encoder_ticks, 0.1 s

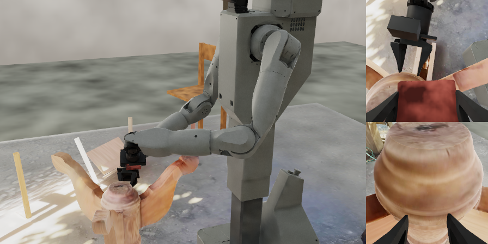R joints -15 -14 23 56 -1 9 48, 612 -42 697, 37 84 -41, 92 -40 1, 44. L joints 34 26 -47 -75 -7 10 75, 582 25 841, -14 -63 -77, -98 22 0, 61. Camera 931 1719 1666, -30 -89 -34, -95 32 0
1878,1884,2314,2686,2039,2149,2594,44,2435,2338,1514,1200,1963,2165,2898,61

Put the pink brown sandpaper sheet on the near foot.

1879,1889,2315,2688,2043,2141,2584,45,2386,2374,1528,1095,1966,2241,2871,57
